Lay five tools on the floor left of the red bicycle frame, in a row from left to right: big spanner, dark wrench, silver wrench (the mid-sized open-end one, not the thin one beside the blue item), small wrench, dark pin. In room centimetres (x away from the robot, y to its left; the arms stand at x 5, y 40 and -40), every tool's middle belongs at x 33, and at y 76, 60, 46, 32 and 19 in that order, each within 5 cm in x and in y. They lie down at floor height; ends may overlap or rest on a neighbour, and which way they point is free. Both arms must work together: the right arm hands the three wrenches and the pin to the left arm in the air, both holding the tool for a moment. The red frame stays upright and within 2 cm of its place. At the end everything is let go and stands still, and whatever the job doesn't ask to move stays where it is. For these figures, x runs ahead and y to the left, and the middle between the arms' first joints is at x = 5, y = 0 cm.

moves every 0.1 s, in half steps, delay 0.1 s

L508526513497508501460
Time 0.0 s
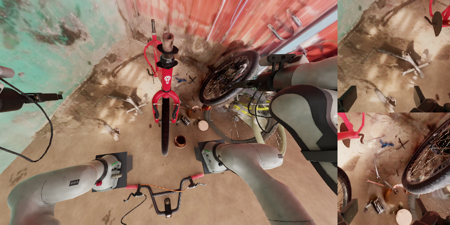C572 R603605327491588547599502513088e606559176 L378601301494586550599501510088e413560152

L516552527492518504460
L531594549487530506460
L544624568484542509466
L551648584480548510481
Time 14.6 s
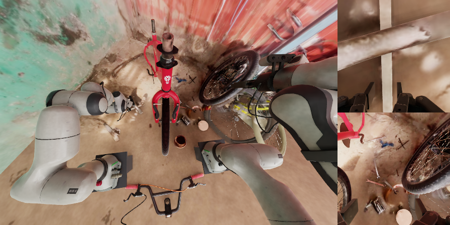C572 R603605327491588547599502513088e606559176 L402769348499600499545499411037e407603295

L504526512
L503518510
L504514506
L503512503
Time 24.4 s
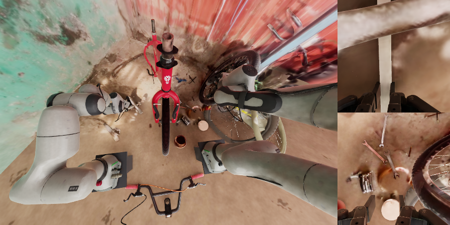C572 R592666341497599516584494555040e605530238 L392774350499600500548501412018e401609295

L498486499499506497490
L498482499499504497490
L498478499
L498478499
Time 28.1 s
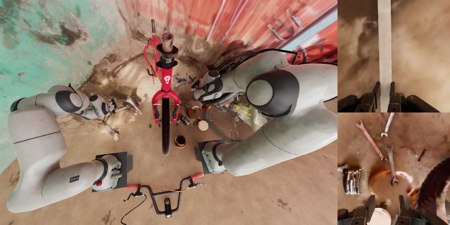C572 R585708356506600499567496574040e589549288 L357768337500600499548499413018e376602290

R488558517494488500500 L404440424502472501490
R491550514494490500500 L401440414502466501490
R492546510494490500500 L400448399500454500490
R493546508494490500500 L396454391500442500490
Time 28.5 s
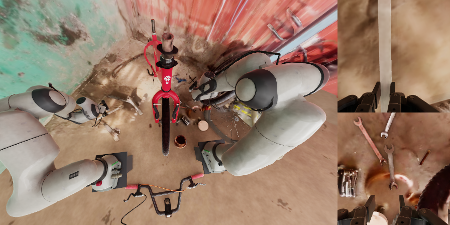C572 R584715359507600498564497577040e586555294 L342760327500600499559499419018e367593284

R494556506492488499500 L398462386502434501490
R492566504492488499500 L400466386502430501490
R495582502492488499500 L406472386502428501490
R495592502492488499500 L410476388502426501490
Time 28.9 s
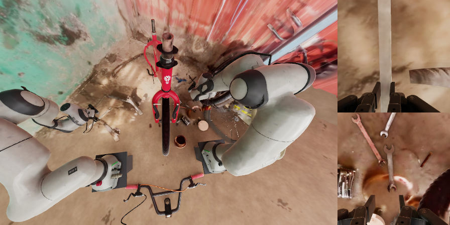C572 R584721360509600496561498579040e585560298 L326753310501600499580499440018e357586276

R497606501492490499500 L419484387501426503490
R499614502494492500500 L426490385501426503490
R502614501497494501500 L439502379501426503490
R502610501499494502500 L446510375501426503490
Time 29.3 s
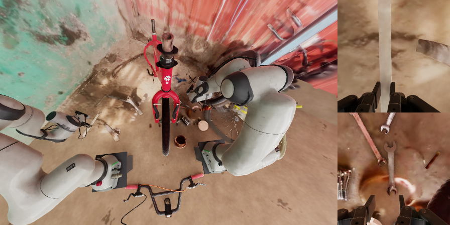C572 R585733359511599493559499581040e583569304 L314750292501600499595498470018e348582266

R501600498 L457526375501430503490
R501588498 L463540377501434503490
R500572500 L475558408501452503490
R498562499 L483574439501468503490
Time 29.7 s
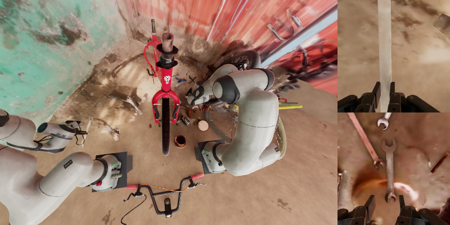C572 R586745359512599493558499582040e581579309 L308752272502600499600498500018e341582257

R497544501 L490568473501480504490
R496530499500498506500 L491554497501486504490
R496520499500500506500 L486540510501488504490
R496516499500500506500 L481528512501490504490
